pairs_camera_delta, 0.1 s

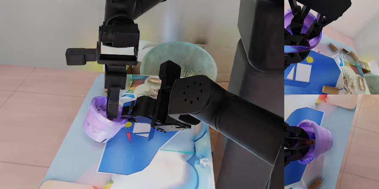R -87 52 798, -13 86 49, -15 -51 85, 17. L -46 61 814, -57 15 81, 79 37 49, 7. Camera 587, 0 -81 -58

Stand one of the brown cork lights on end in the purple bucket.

R: position x=+4 y=+11 z=+9 rotation rx=+0.0 ry=+0.1 rz=-0.2 grip=-13 | L: position x=+0 y=+0 z=+0 rotation rx=+0.0 ry=-0.1 rz=+0.0 grip=-7
